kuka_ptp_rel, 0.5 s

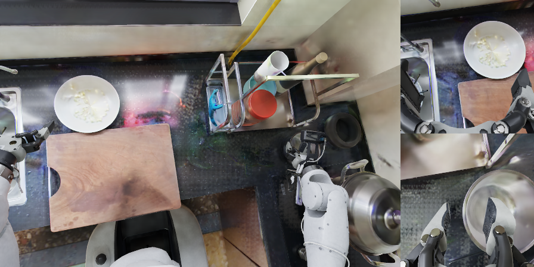R joints -125 -57 131 -110 -49 -3 41, 300 -581 107, 67 -26 -69, -25 -96 12, 46. L joints 89 -85 -93 -128 78 -7 -63, 457 237 221, 82 -13 -56, -15 -99 1, 121. Camera 279 -41 847, 14 -24 -96, -16 -96 22

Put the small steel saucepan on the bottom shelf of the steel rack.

R: PTP_REL {A1 3.63, A2 0.90, A3 -5.70, A4 7.49, A5 -2.89, A6 -0.32, A7 -5.05}
R: GRIP(40.6)
